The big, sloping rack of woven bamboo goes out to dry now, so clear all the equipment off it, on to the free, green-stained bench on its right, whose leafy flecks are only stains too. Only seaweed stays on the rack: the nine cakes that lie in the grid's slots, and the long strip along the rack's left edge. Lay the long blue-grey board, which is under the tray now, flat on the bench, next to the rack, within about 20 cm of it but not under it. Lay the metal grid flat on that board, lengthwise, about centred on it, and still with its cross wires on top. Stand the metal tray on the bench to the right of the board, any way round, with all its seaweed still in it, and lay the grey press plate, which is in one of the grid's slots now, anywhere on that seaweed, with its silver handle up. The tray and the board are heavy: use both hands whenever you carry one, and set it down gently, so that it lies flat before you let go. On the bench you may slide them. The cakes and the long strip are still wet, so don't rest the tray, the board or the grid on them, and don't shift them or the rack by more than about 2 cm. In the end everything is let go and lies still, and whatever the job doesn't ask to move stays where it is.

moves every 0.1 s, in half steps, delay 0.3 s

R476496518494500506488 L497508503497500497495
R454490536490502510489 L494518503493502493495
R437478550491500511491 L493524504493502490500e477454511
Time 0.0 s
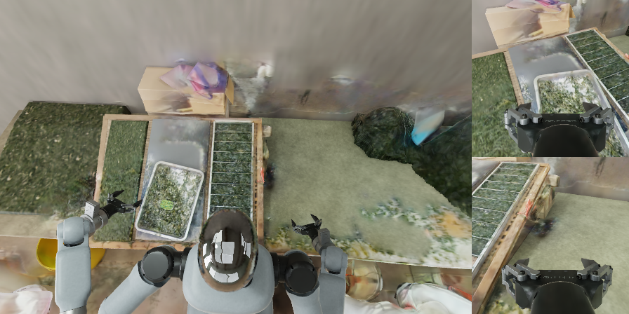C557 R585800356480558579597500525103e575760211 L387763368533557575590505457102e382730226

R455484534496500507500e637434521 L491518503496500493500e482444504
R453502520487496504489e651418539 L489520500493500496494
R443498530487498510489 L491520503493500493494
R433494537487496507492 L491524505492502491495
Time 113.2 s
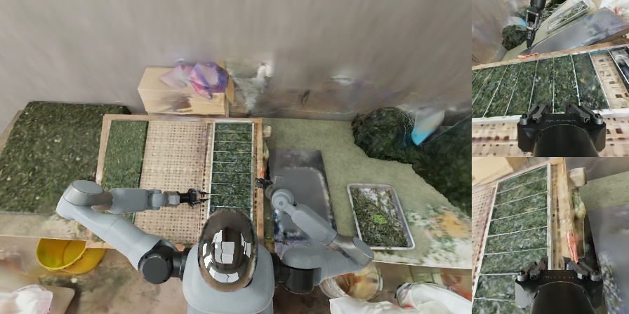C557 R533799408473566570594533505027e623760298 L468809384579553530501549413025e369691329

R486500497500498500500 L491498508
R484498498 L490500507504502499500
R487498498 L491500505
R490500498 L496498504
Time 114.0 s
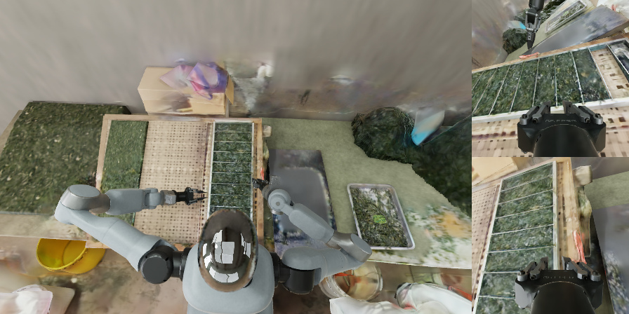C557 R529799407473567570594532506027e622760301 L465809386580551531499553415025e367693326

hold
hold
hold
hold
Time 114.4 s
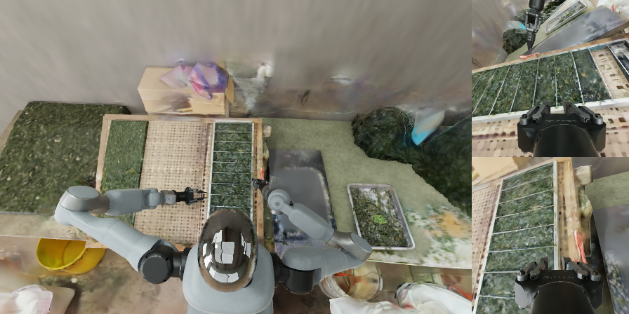C557 R529799407473567570595532506027e622759302 L465809386581551530499553415025e367694325

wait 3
R497518514 L515516507
R494534525 L528530512
R495540527 L528530512
R495532521 L521526510
R495526518 L518522510e511520520
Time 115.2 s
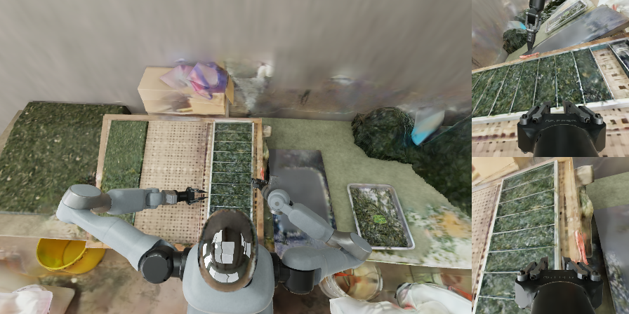C557 R529801409472566570594532507027e622759302 L467811387581550531499553415025e368695328

R497522517 L517518509e505520514
R498512510 L508510506
R498510510 L507506504
R496508510 L510506504
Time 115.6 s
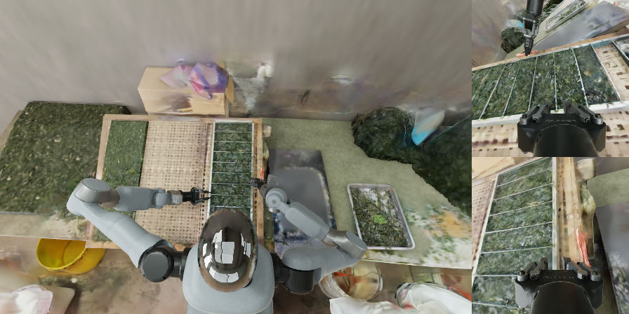C557 R528807413473566570594532506027e619762304 L472816389581551530499553415025e372698335

R497508508 L510504504
R497506508 L507504504
R496506510 L508504506
R496506507 L507504504
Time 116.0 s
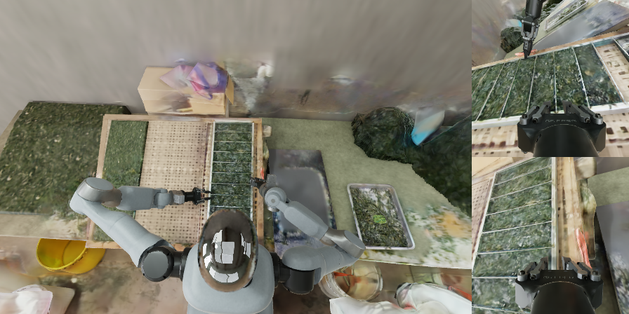C557 R527809414473567569594532506027e618763305 L473817390581551530499553415025e373700337

R497506506 L506504503
R496508507e500494511 L507506504
R497508506e501494510 L506504503
R500506503 Le496506496
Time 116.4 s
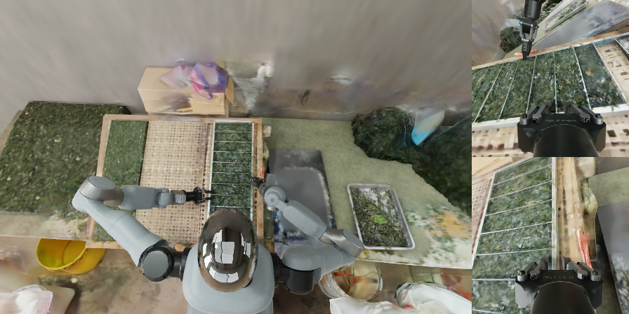C557 R527810416473566570594532506027e617763306 L475818390581551530499553415025e374700338

R503506500500500500473 L501500501501500501476e494506494
R501506499501500499473 L499500501501500501476
R504508499500502497480 L499500501500500500485
R501506499499502499483
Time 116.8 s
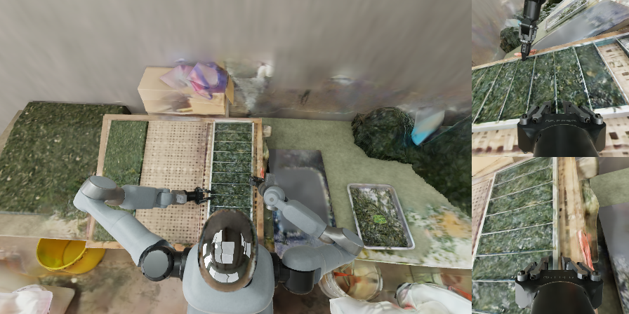C557 R526810417472566570594533507023e617763307 L476818391581551530499553415020e374701339

R501506499499500499483
R501506499499500499483
R501506499
R501504499
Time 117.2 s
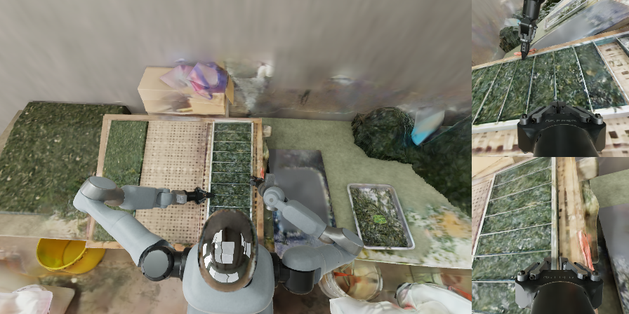C557 R526810417473565571595532507017e617763307 L475819391581551530498553415003e374701338

R501504499
R501504499
R501504499
R501504499
R501504499
R501504499
R501504499
R503504500
R503504500
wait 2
R500496497 L500492497
R500488494 L499484496
R500476492 L499474493
R500466492 L500468492
R500452489 L500458489
R500442486 L499450487
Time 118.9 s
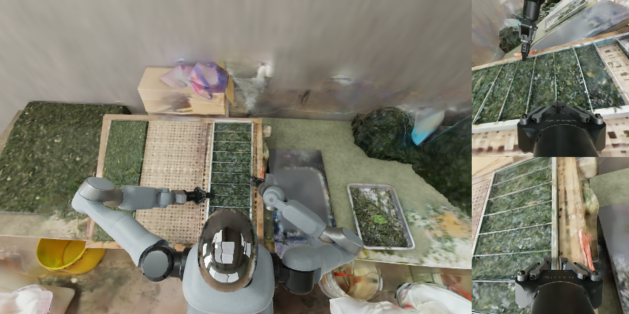C557 R526809416473566570595532506016e617763308 L475817390581551530498553415003e373700337

R499424482 L499432484
R498408480 L499418482e454494408
R500432492 L502444493e467504434
R501458507507500502490 L506472503
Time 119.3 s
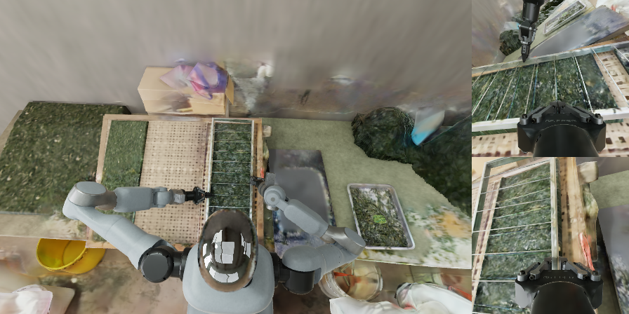C557 R526802413473567569595532506015e618761308 L475809386581552529497552415003e369697330

R501480507 L503492506
R501482507 L503494506
R501482507 L503494506
R501482507 L503492506
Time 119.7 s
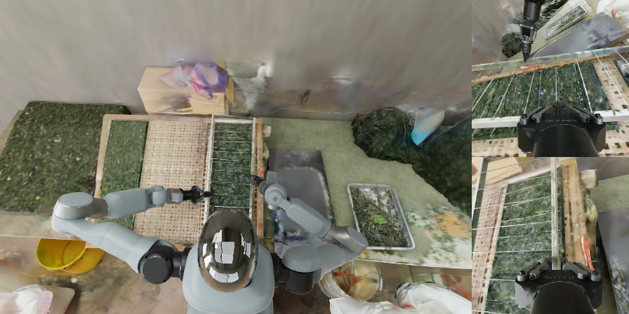C557 R526794410473568568595531506014e620759309 L474801384580552529498552415003e363697320

R500484506 L501494504
R498488504 L500498503
R498492504
R499494501
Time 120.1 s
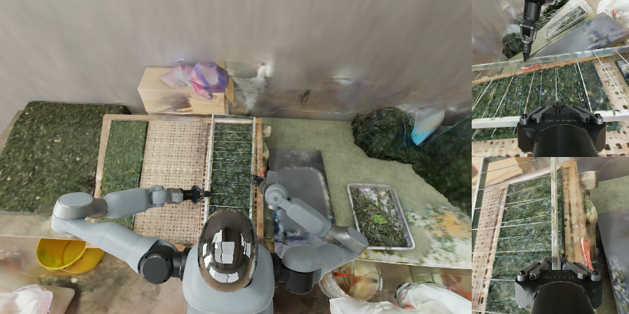C557 R526794410473567569595531506014e620759309 L475800384581551530498553415003e363697319

R499496501
hold
hold
hold
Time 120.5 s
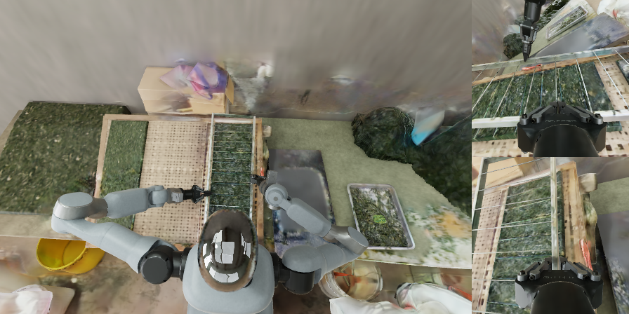C557 R526793410473567570595531506014e620759308 L475800385581551530498553415003e363696320

R524498499 L526500498
R548498498497500500490 L550498497
R572502494494502497490 L572494492497502500498
R578506495494502497490 L578492489496502498498
R572506494 L571492490
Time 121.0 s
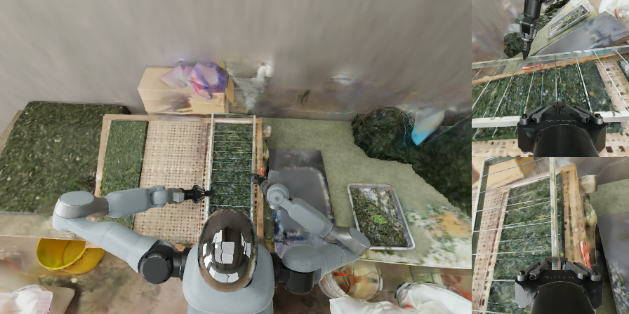C557 R528791411472566570594532507015e622757307 L477801385580551531499553415003e365696322

R572508494494500497490 L571492490496502498498
R577508493492500497490 L575494489e534508550
R581508495493502498490e533438460 L579492490497502497498e537512550
R554508495e522454476 L551492493
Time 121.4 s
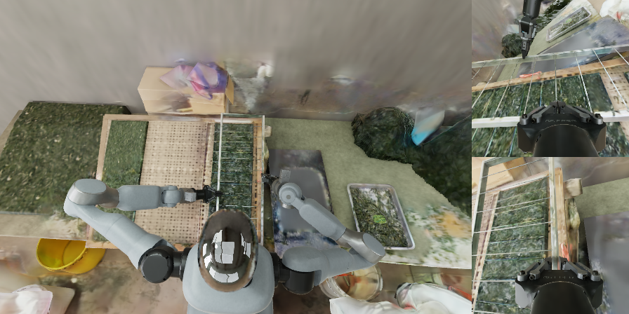C557 R542791410473568568595532506015e629748299 L491800384580552530499551414003e371694333

R555508497494502497490 L552492494497502497498
R567508494494500497490 L565494493
R584506495494500497490 L581490492499502499498
R557508496 L552490494
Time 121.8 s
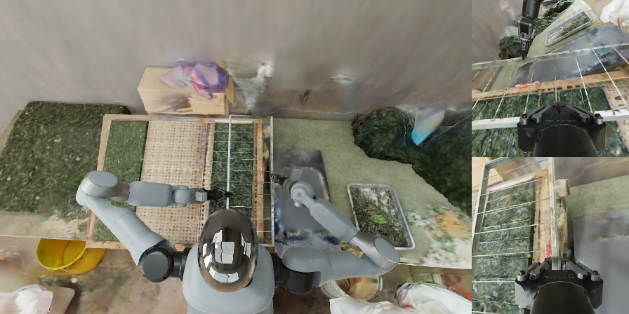C557 R553790409473570567595532505015e635738292 L503799383581552528500548412003e378695342

R555510494494502497490 L551492493499502499498
R567510494493502498490 L564494494496500498498
R584508495493502498490 L581490492e547520541
R557508496 L552492494e526518522
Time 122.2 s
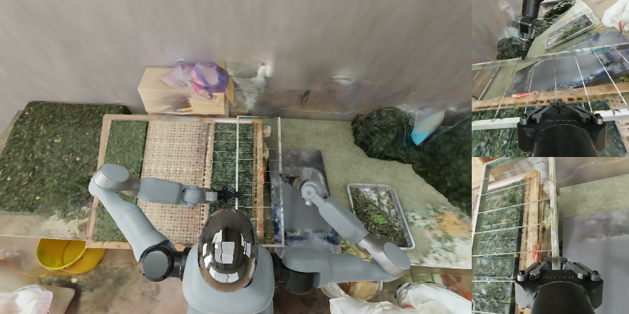C557 R565790409473571565595531506015e637731286 L514799382581552527500547412003e386696350

R555510494494502497490 L552492494497502497498
R568512493493502498490 L565496493494502497498
R585510493493502498490 L581492492496502498498
R557510496 L552492494
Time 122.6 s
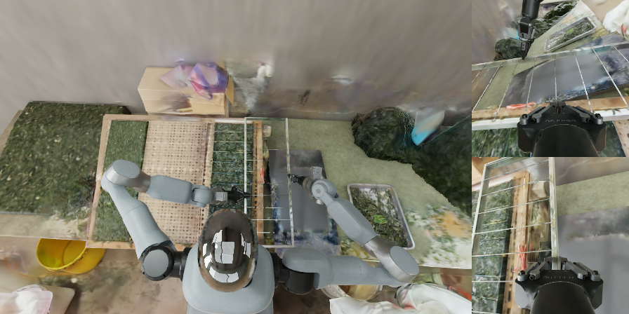C557 R576790409473573563595530505015e639724282 L526798381581552527501544410003e394699357

R557512493493502498490 L551494493499502499498
R568516490492502500490 L564500491496502498498
R585516490490504498490 L581498489494502497498
R557512496493504498490 L552496494
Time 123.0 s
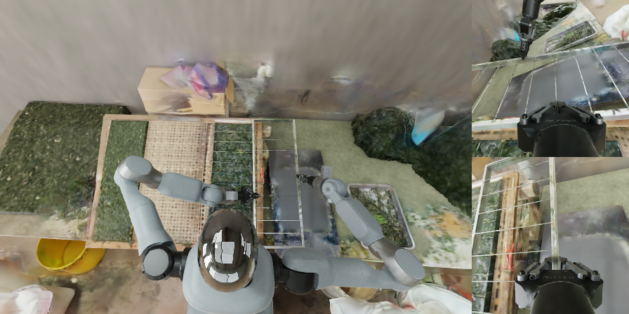C557 R587791408474575561595530505015e639720278 L537798380581553525501542409003e403701363

R555518494493502498490 L551500493497502497498
R567520492492500500490 L564504489493502498498
R584526486489502500490 L580506485492502497498e574510523
R557516490490504498490 L553500491e552496514
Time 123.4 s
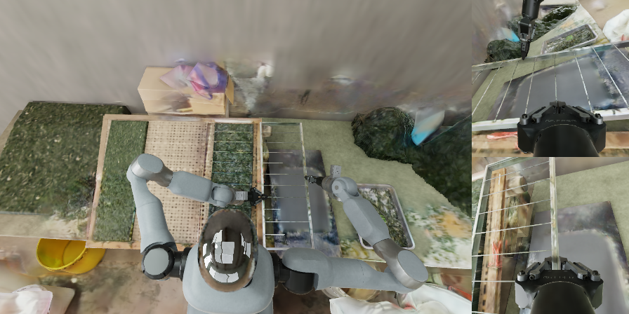C557 R599792407475578558596529503014e639717277 L549799379581553523501538408003e412704367

R551524490493504498490 L547506491494502497498
R531520492494502500490 L528506492
R521514493490502501490 L519500493
R534518492486500500490e501464524 L533504491496502498498
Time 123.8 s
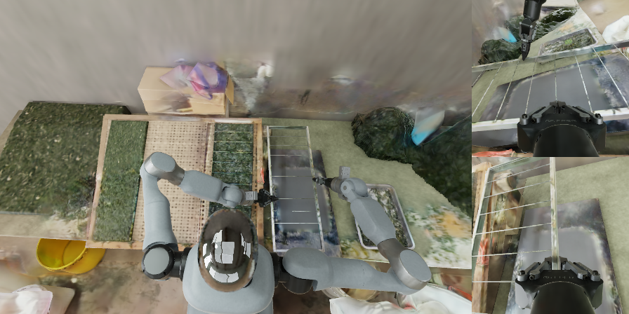C557 R610796405475579556596528502014e640714276 L560801377582554520502533406003e423706370

R561530489482500498490e499438545 L557514484490502498498
R555524488483500500490e499440542 L548508487493502498498
R558536486482498501490e496438551 L545514490494502497498e542514507
R572548483480500500490e496438556 L554524493492502494498e551522504
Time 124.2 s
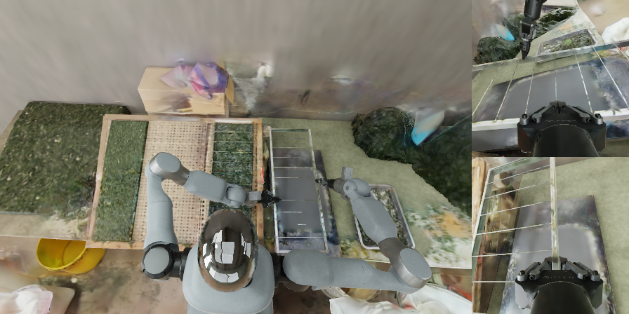C557 R615799404477581554596528500014e640712278 L565803376582555518502529404003e427708371

R584562475479502498490e493444562 L561534489490502496498
R558544480486504497490 L538518497494500497498
R537550489490504496490 L523528503496500496498
R524566496492502497490 L517548500493502496498
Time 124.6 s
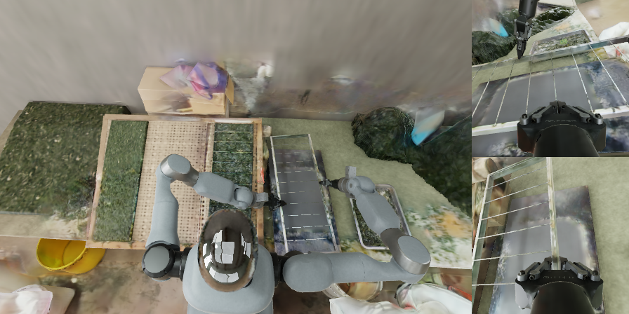C557 R622806403475585546596528499015e639706285 L573810373582556514501522403003e436713373

R521570491490502498490 L517554492493502498498
R519566488490502498490 L511548492
R516556493493502498490e488490553 L511542495497502497498e527520496
R513542493493502498490e488488545 L507530493e524508499
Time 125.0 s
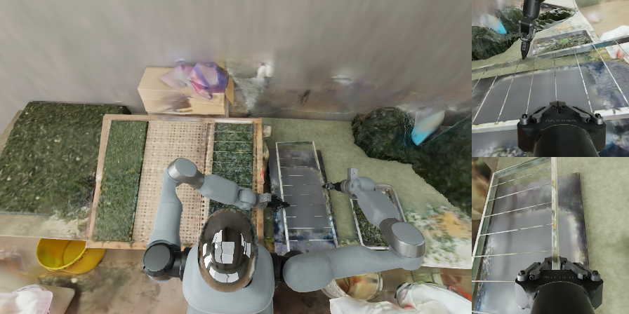C557 R628816402477588541596527497014e638701295 L578818374583555512502518402003e441720372

R513536490 L507524493
R510534493 L507522493
R511530492 L506518494
R509526492 L506514492
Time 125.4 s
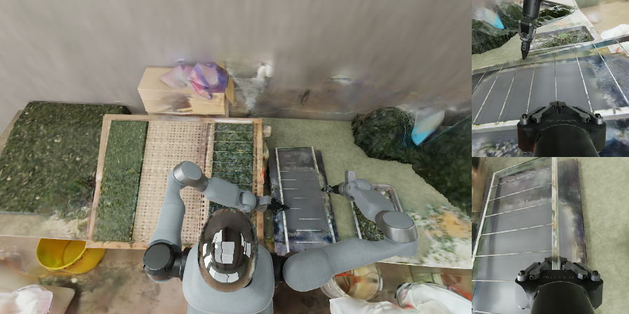C557 R629824402477589538596526496014e636700303 L579826373583554511502516401003e445724372

R510524493e491494525 L507510493
R510520493e491490525 L506508492
R510516493 L506506492e517494500
R511516495 L509504492e517492500
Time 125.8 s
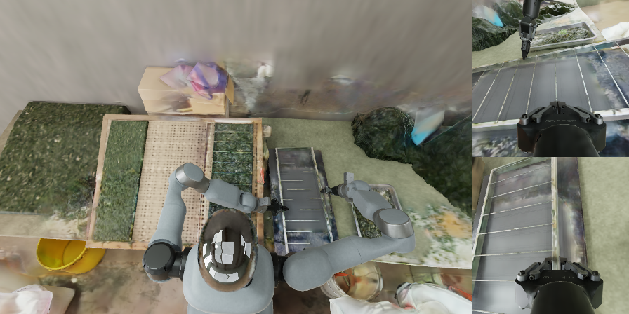C557 R629829402477589538596527496014e635701306 L579830374583555511502516401003e447727371

R510516493 L507504493
R509516492 L504504493
R510518493 L504506493
R509518495e493498518 L504508493
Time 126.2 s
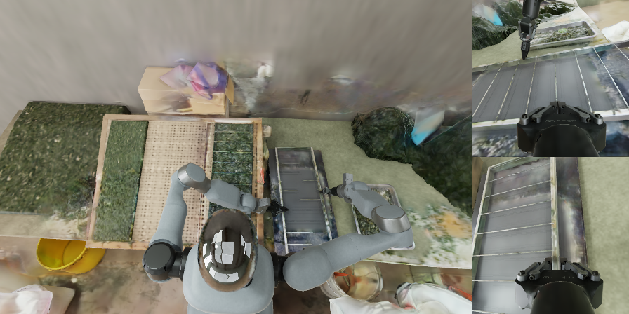C557 R629831402477589538596527496014e634700309 L579832373583554511502516401003e449727371

R507512493e493496515 L504504493
R509508492 L504502493
R507506493 L503500494
R507506493 L503500494
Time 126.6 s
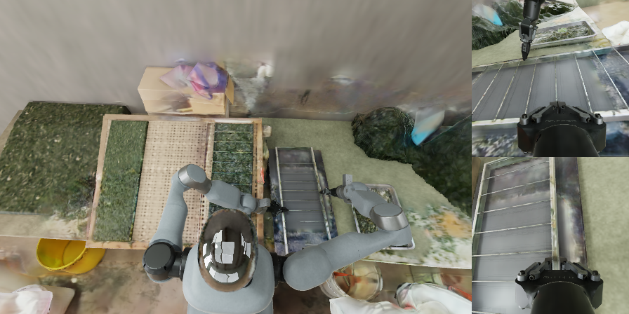C557 R629833402477589538596526496013e633701311 L579833373584554511502516401003e449728371

R507506493 L503500494
R506504494 L503500494
R506504494 L503500494
R504504496 L502500496
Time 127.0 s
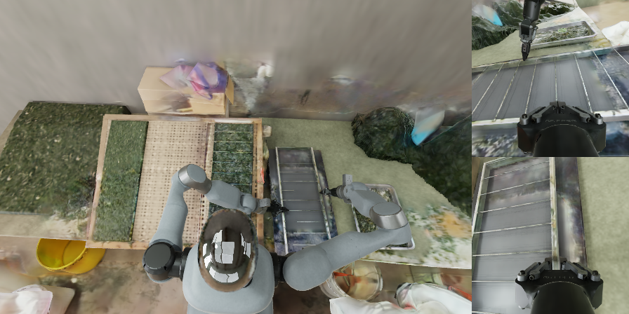C557 R629833402477590538596526496013e633700312 L579833373584554511502516401003e449728371

R503502497 L502500496
hold
hold
hold
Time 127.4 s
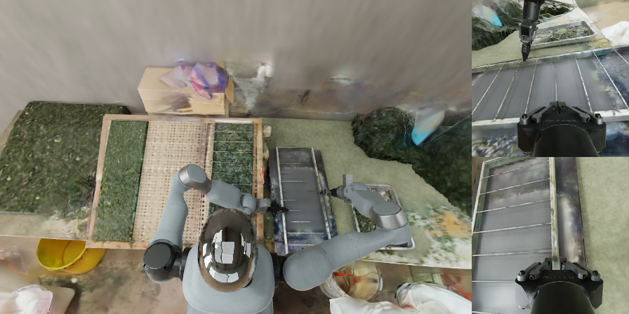C557 R630833401477590538596526495013e633700312 L580833373584554510502516401003e449728371

R501500501500500500519 L500500500497500500518
R501500501500500500519 L500500500497500500518
R500500500500500500517 L499500501500500500515
R496500498500500500506 L497502503500500500505
R496500498
hold
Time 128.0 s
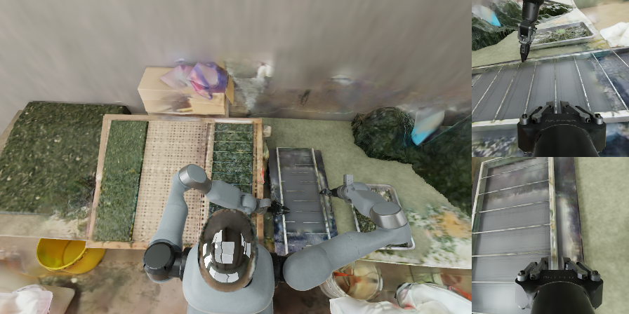C557 R631833401478590538596526495027e633700312 L580833372584554509501516401017e449728371

hold
hold
R502482496 L492490500
R506462492 L484476498
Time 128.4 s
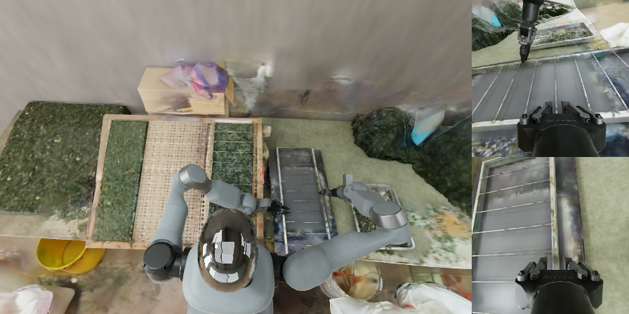C557 R630833401478590538596526495030e633700311 L580833373584553509501516401019e449728371

R506438486 L477460497
R503426483500498500500 L473450495
R473436487504488499500 L469446494
R446454490510478496500 L465448492
R434470486509476497500 L466454491
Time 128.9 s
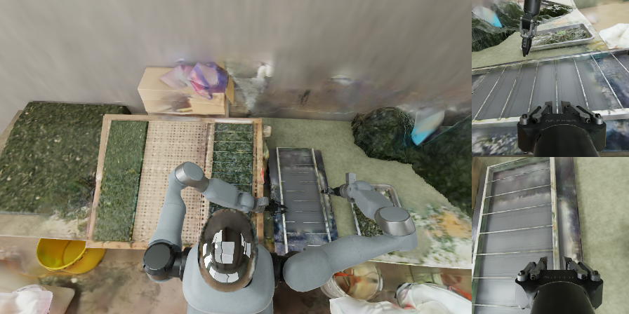C557 R631825399478590537597526495030e635697305 L576828373584554509501516401019e445724372

R431476489509478497500e497478486 L461456494
R427480490509476497500e496474496 L453456495
R430486487506474494500 L452458496
R429486490507474496500 L451462492
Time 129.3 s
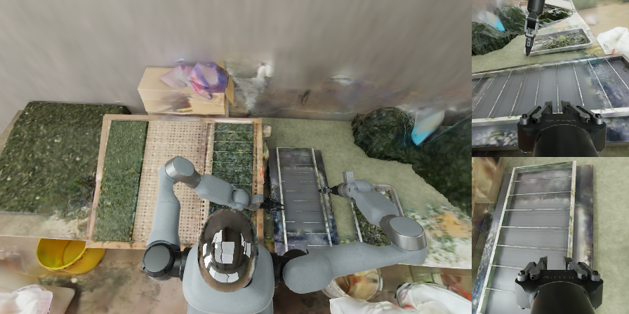C557 R622816397475589539597523509030e636694296 L569819372584554510501516401019e437715372

R427484490509474495500 L448462492
R430486487509476495500 L448464495
R428488486507476496500 L448468495
R427490481507474496500 L445470495
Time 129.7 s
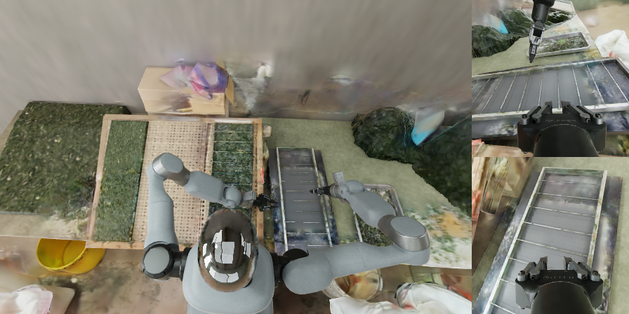C557 R609812396471587540594519527030e636691295 L559811373584554510502515401019e427708371

R428490480509474495500 L442474497
R428494474509476495500 L445476497
R428496472507476496500 L444480496
R426498469507476496500 L442480497
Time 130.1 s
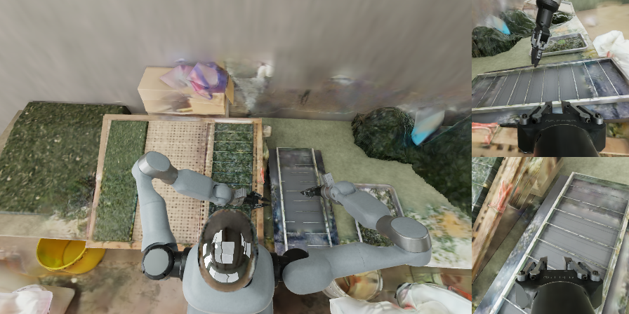C557 R595810394467586540589513544030e636689294 L547805373584554510502515401019e416701368

R454498481506484497500 L465486498
R452500476504484499500 L466488499
R445502472507482496500 L453486498
R429504463507478496500 L440486504
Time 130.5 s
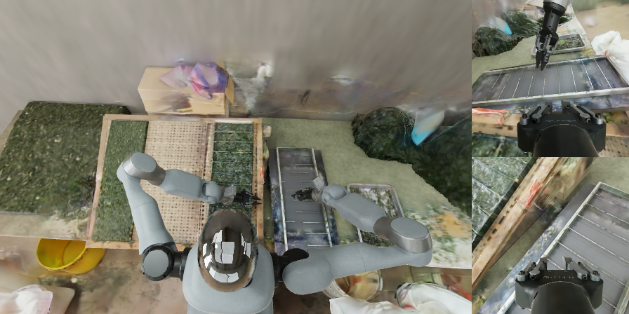C557 R581809389464584539581507558030e635688294 L536801373584554510502515401019e405696363

R448504469503484497500 L462490501
R451506469503484497505e501510501 L463490499
R444506468507480496505e503512503 L452488499
R432508458506478497500 L442488506e443498458
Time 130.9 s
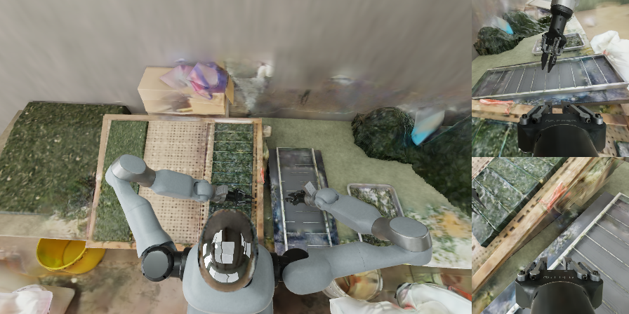C557 R570809384461583539573503568030e635688295 L527799374584554510501515401019e397694358

R451504469503486497500 L463492502e460504469
R453506468503486497500 L463492502
R446508463507482496500 L453490500
R433510453506478497500e498510521 L440490504
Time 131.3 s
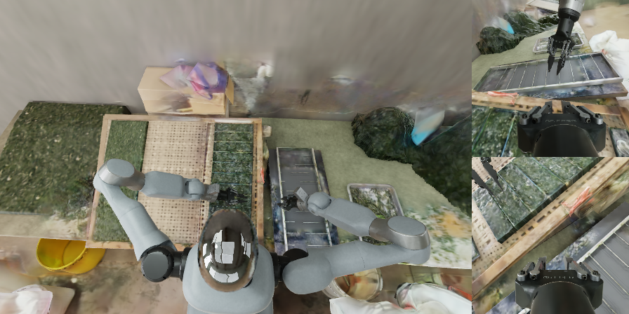C557 R560810378458583537565498576035e635689296 L517797374584554509501515401019e389692352

R453508465503484497500e500510514 L462492503
R454508466503486497500 L462492503
R448510461506484497500 L452492502
R435512449506480497500 L440492507
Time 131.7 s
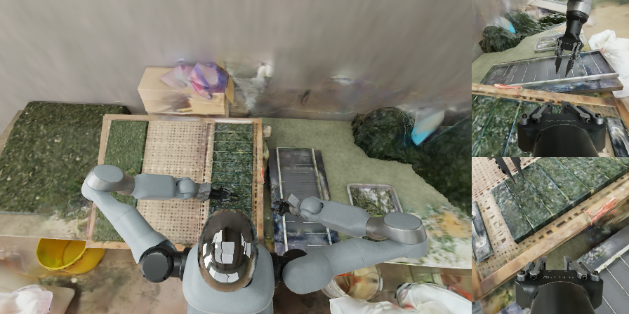C557 R550811372456582536555493583035e634689300 L508796375584554509501515401019e381692345

R454510464503486497500 L462494506e467508463
R453510462503486497500 L460492508e468512461
R448512461506484497500e488516539 L452490505
R435512446504480496500e485520548 L440490510
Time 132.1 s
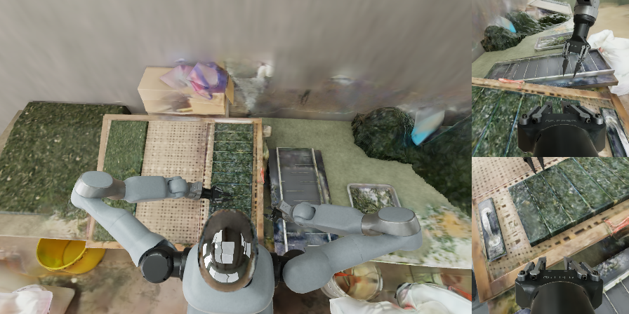C557 R540812365454582535546489588035e633690306 L498795375584554509501515401019e375691337

R456510462503486497500 L460494508
R454508461503484497500 L460494508
R450512459506482497500 L452492505
R436512448506480497500 L440492510
